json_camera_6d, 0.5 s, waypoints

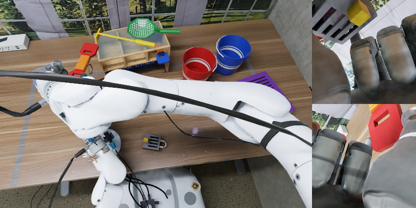R -232 -72 571, 16 -55 82, 98 16 -9, 48, tips -62 -133 235, -58 -194 236, -23 -143 136, -2 -144 133, 17 -150 125. L -209 -47 680, 32 -81 49, -95 -28 15, 52, tips -83 133 221, -85 199 222, -45 148 126, -24 151 123, -4 157 116. Camera 772, -1 -47 -89
{"right": {"position": [-0.232, -0.072, 0.571], "rotation": [0.080, -0.821, -0.566, 0.984, 0.156, -0.088], "gripper": 0.048, "thumb": [-0.062, -0.133, 0.235], "index": [-0.058, -0.194, 0.236], "middle": [-0.023, -0.143, 0.136], "ring": [-0.002, -0.144, 0.133], "little": [0.017, -0.150, 0.125]}, "left": {"position": [-0.209, -0.047, 0.680], "rotation": [-0.011, 0.510, 0.860, -0.948, -0.278, 0.153], "gripper": 0.052, "thumb": [-0.083, 0.133, 0.221], "index": [-0.085, 0.199, 0.222], "middle": [-0.045, 0.148, 0.126], "ring": [-0.024, 0.151, 0.123], "little": [-0.004, 0.157, 0.116]}}

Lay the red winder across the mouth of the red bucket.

{"right": {"position": [-0.231, -0.073, 0.571], "rotation": [0.080, -0.819, -0.568, 0.984, 0.157, -0.087], "gripper": 0.000, "thumb": [-0.062, -0.133, 0.235], "index": [-0.058, -0.193, 0.236], "middle": [-0.023, -0.143, 0.136], "ring": [-0.002, -0.144, 0.133], "little": [0.017, -0.150, 0.125]}, "left": {"position": [-0.209, -0.054, 0.668], "rotation": [0.002, 0.511, 0.859, -0.952, -0.263, 0.159], "gripper": 0.006, "thumb": [-0.083, 0.133, 0.221], "index": [-0.085, 0.198, 0.222], "middle": [-0.045, 0.148, 0.126], "ring": [-0.024, 0.151, 0.123], "little": [-0.004, 0.157, 0.116]}}
